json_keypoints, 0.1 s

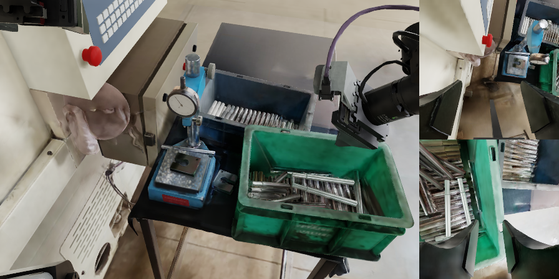R 360 -189 197, 36 50 -79, 93 -19 31, 35. L 275 257 427, 82 -1 -58, 1 -100 2, 87. Camera -78 37 617, 68 3 -73, 8 -100 3
{"right": {"points": [316.6, -248.6, 291.3, 335.0, -183.3, 188.6, 385.8, -193.8, 205.5]}, "left": {"points": [176.9, 257.5, 496.1, 275.5, 203.2, 428.1, 274.6, 310.2, 425.7]}}

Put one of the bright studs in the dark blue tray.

{"right": {"points": [319.6, -260.0, 278.4, 317.2, -196.4, 173.1, 370.2, -198.9, 184.4]}, "left": {"points": [176.9, 257.5, 496.2, 275.5, 203.2, 428.4, 274.7, 310.1, 426.0]}}
